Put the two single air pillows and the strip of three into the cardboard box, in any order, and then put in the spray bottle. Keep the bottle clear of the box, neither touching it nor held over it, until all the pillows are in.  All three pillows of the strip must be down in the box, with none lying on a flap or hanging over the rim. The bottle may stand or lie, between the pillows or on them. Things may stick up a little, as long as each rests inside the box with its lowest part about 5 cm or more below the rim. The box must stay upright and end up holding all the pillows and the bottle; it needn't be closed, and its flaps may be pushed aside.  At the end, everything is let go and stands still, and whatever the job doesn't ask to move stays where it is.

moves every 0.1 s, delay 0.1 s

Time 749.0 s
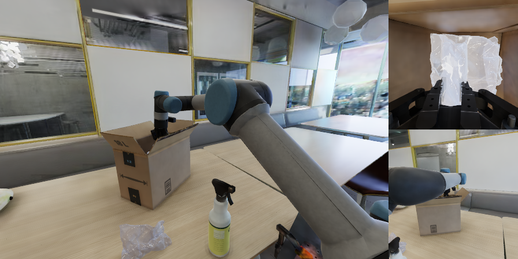C514 R447581459491599504589510455019

R500498500500500500540
R500497500500500500540
R500492500500500500540
R500487500500500500534
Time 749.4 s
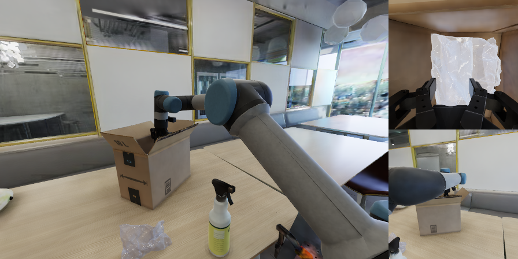C514 R447580459491599504589510455056

R500472500500500500523
R500461500500500500511
R500446499500502500500
R500439498500503500500
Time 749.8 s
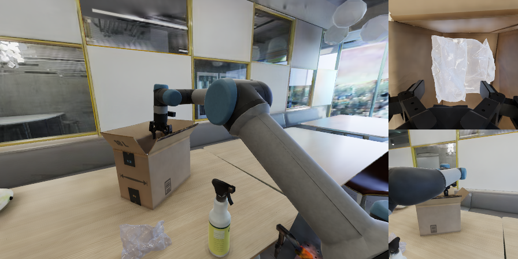C514 R447570459491599504589510455085

R505443482500509501500
R510453466500513501500
R516463451499517501500
R516461450499516502500
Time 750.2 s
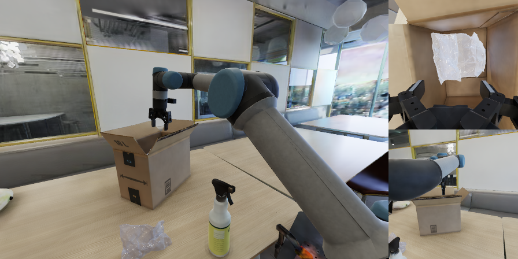C514 R449552452491599505583510445085

R517463448499516502500
R516463448499516502500
R516463448499517501500
R516463448499517502500
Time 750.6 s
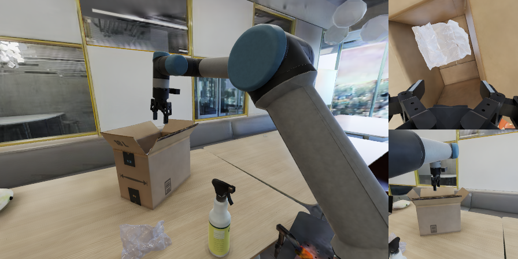C514 R456538431490599505568511427085

R517463448499517502500
R517464448499516502500
R517464448499516501500
R517465447499516501500
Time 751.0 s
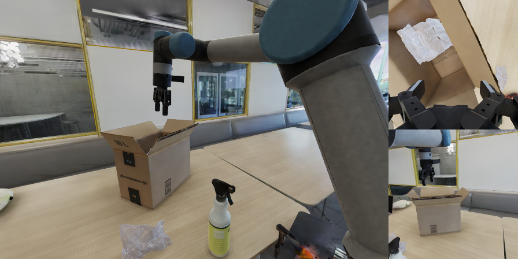C514 R462525413489599505551510415085

R517464447498517502500
R517464447498517502500
R517464447498516502500
R517465447499516501500
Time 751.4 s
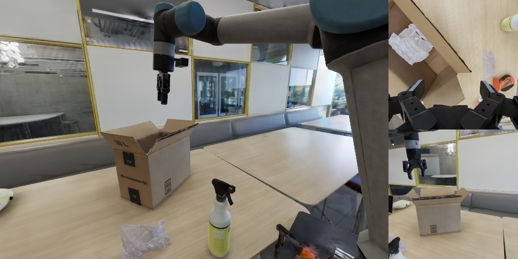C514 R468512394488599506532509406085

R518465447499516502500
R518465447499517502500
R516470455498514501500
R512476463498512501500
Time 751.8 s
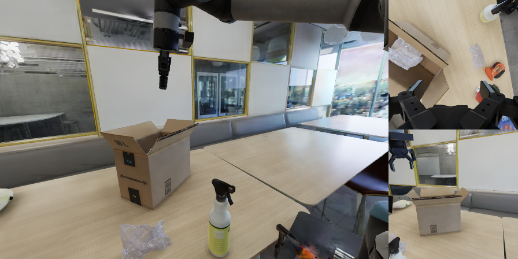C514 R475500375487599506512508401085

R507487480499506500500
R504493490
R502498499
hold
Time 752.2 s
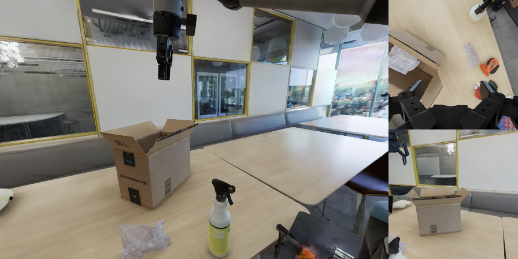C514 R476497370487599506506507400085

hold
R497505501
R487524503
R473552505499500499500
R462581504498500497500
R458604500497500496500
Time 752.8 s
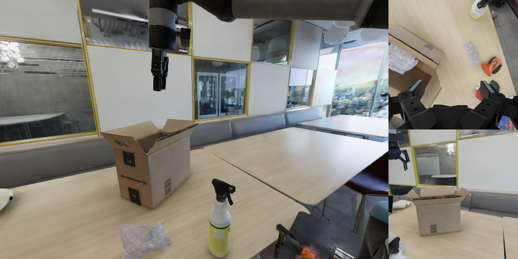C514 R470508371488599506507507400085

R459622492497500495500
R466632483497500495500
R475635473498500495500
R487630466498500495500
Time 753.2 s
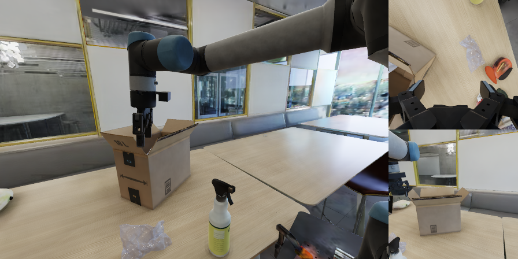C514 R457551368493600502507503400085

R498618463498500495500
R506600464498500496500
R509577470499500497500
R508548480
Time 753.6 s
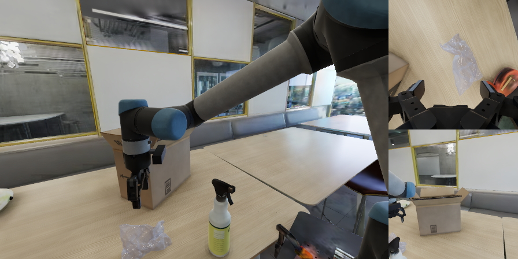C514 R456591355499600500507500400085

R504523491
R502507497
R501503499
R501502499
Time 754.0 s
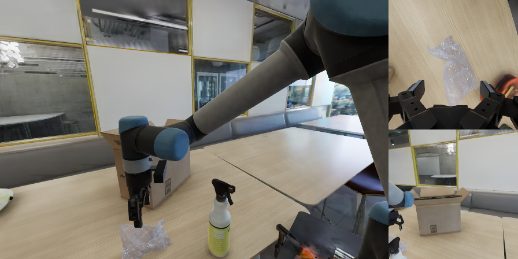C514 R457600351500600500507500400085

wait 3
R500505500500497499500
R498517499500489499500
R496531498500479500500
R495542497500472500500
R496545496500470500500
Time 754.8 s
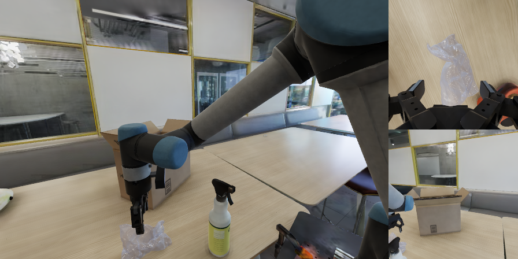C514 R457607351500600500523500403085

R498541495500473500500
R499528496499481500500
R500513498499491500500
R500504500
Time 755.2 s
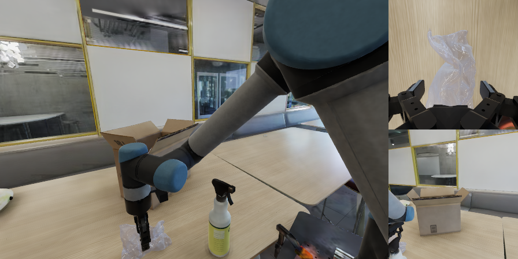C514 R456619349500600500551500414085

hold
hold
hold
R500500500500500500460
R500500500500500500460
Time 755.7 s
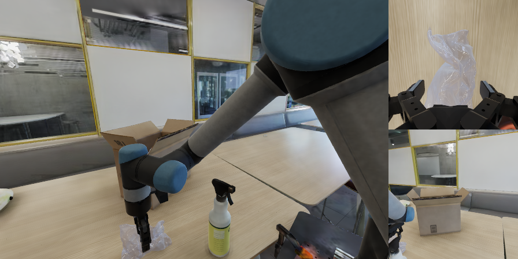C514 R456620349500600500552500414084

R500500500500500500460
R500500500500500500460
R500500500500500500460
R500500500500500500460
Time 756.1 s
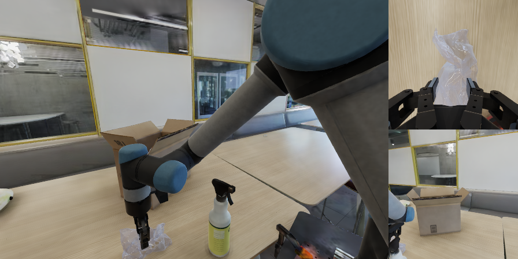C514 R456620349500600500552500414037

R500500500500500500470
R500500500500500500480
R500500500500500500480
R500500500500500500480
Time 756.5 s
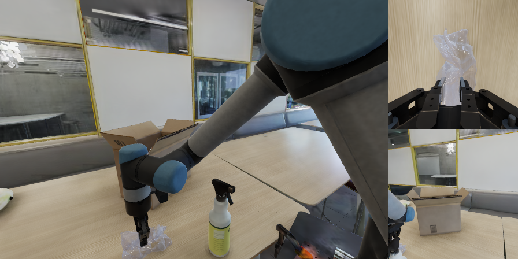C514 R456620349500600500552500414020

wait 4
R500492500
R500484500
R500468500
R499457501
R499443501501496501490
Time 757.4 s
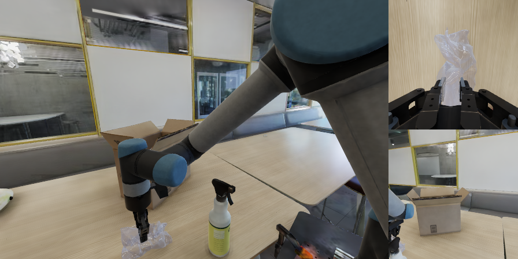C514 R456614349501600499552499414020

R498437501501493501490
R499432501501491501490
R498432501500491500490
R499432500500491501490
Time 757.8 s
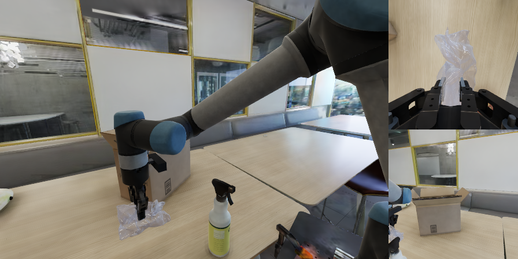C514 R456593349500600500558500419020

R499432500500490501490
R499433502501491501490
R498432505501491501490
R497434511501491501490
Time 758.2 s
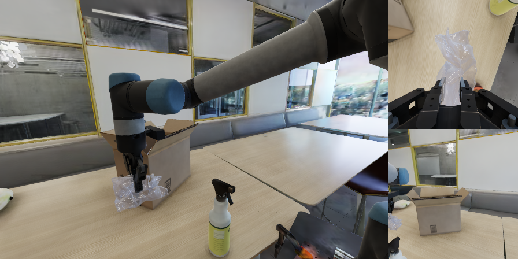C514 R456567350500600500568500427020

R497434515500491501490
R496437523500491500490
R495439528501491501490
R493445536501491501490
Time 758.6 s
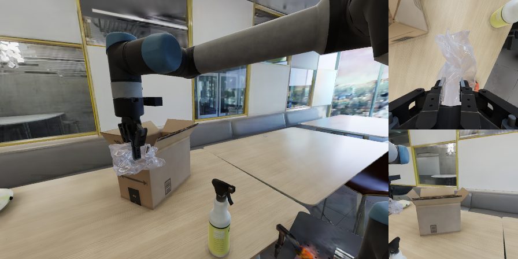C514 R454547356500600500575500434020

R492450541501491501490
R491456547500491500490
R491460549500491500490
R490464552500491500490
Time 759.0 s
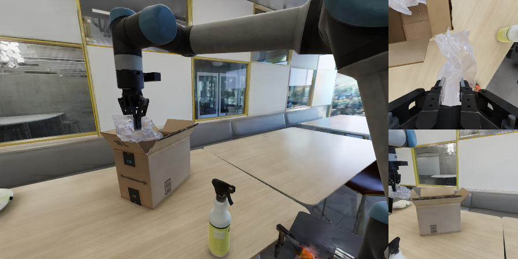C514 R451530370499600500582501443019

R490465553500491500490
R491471546500492500490
R493475538500493500490
R496487520500496500490
